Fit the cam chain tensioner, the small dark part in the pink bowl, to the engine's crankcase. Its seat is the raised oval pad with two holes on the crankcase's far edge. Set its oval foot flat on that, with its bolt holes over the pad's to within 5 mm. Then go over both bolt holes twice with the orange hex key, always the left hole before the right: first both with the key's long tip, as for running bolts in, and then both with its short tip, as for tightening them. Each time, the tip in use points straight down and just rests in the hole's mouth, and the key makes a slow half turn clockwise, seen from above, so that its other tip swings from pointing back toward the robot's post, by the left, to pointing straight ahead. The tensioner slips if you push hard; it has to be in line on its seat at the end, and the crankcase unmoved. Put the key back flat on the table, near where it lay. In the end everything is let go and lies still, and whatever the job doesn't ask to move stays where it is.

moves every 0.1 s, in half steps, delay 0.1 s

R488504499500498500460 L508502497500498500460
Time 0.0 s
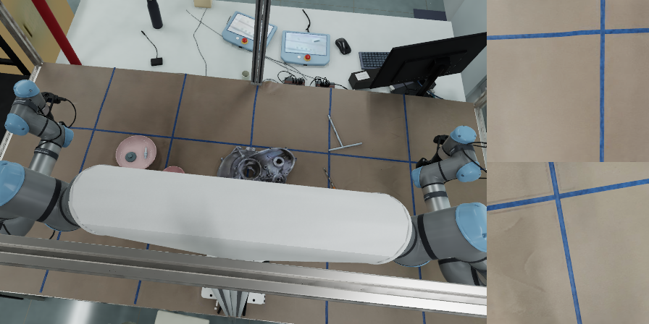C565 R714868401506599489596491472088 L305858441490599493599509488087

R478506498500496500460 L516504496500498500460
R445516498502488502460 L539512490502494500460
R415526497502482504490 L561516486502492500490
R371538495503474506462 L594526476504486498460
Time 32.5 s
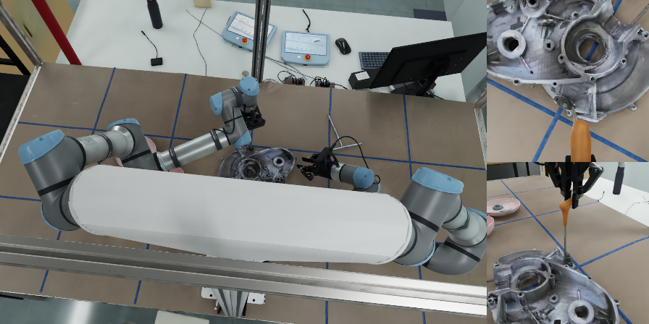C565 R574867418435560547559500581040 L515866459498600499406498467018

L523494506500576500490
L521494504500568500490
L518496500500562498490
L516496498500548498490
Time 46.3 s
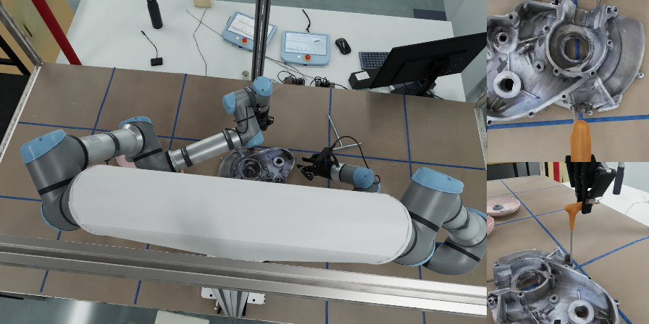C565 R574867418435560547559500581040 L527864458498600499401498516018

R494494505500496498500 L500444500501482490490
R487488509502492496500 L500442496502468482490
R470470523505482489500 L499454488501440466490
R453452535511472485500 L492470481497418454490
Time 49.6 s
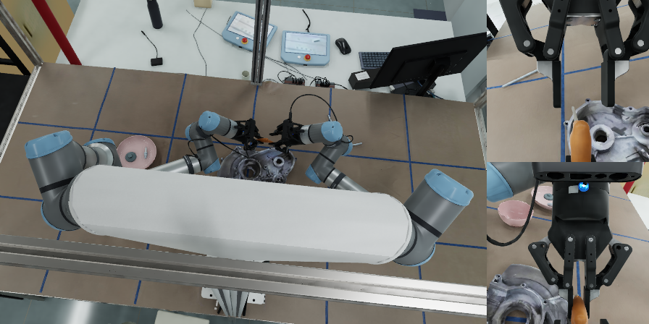C565 R540854439432569525510474596040 L533865443572569509488525404018

R461542516
R465536514
R477526508500500500460
R484516506500500500460
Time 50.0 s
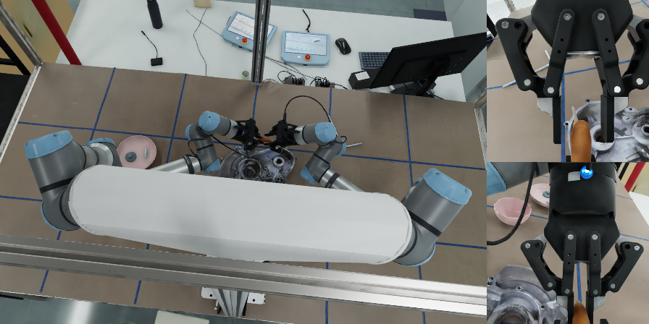C565 R535859441432569525510474596040 L534865443572569509488525404018

R492508503500500500460
R496504502
R498502502500500500474
R500502498500500500480
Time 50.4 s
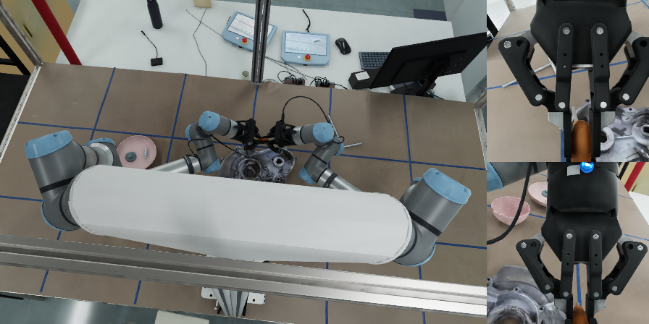C565 R534860442432568526510474596020 L534865443572569509488525404018

R500500498500500500480
R500500498500500500480
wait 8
L500500498502500498522
L500500498502500498522
L500500498502500498522
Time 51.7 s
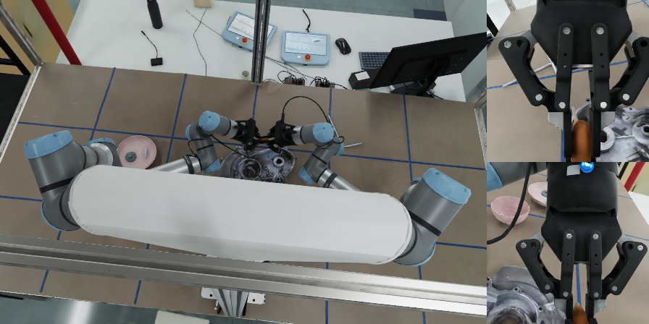C565 R534860442432568526510474596020 L533865443572569509488525404018

L500500498500500500522
L500502498500500500520
L498504496
L498504498
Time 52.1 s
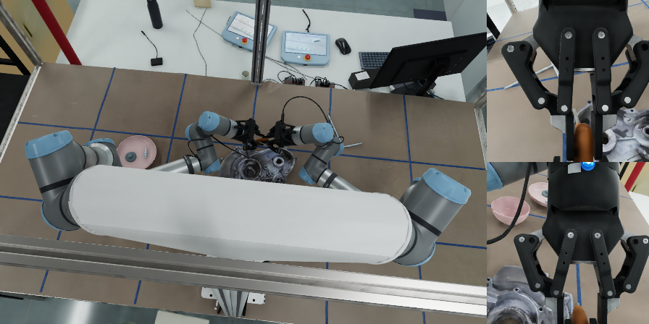C565 R534860442432568526510474596020 L534864443573568510489526404040

L498504498
L498504500
hold
hold
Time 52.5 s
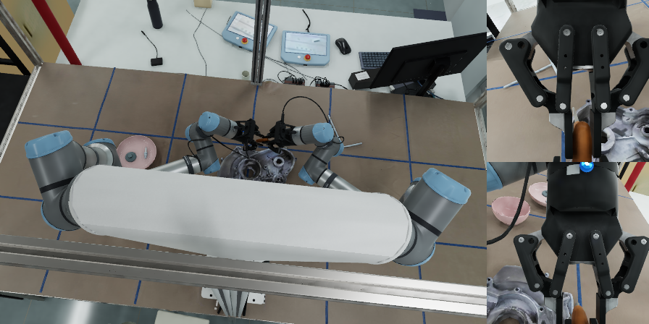C565 R534860442432568526510474596020 L533865443572568509489525404040

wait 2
L490492499
L482482498
L457466494500498500500
L437450492500496498500
R498504502498500496490 L406452487496490496500
R496508504495502490490 L381458480493484495500
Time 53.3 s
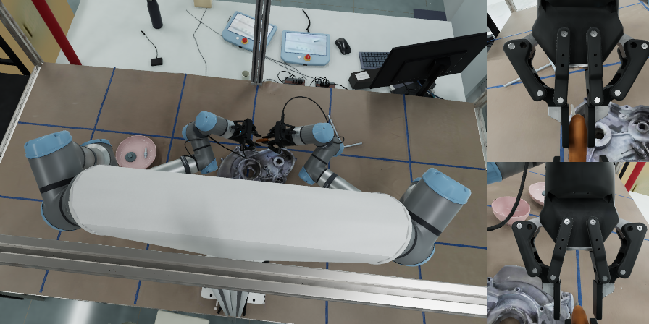C565 R534860442432568526510474596020 L529862442572569510489525404040

R491520511490502477490 L352478471489474493500
R486528518484504463490 L331496463485466491500
R482542524477506448490 L317508458483460488500
R479550528472508439490 L308516453480456486500
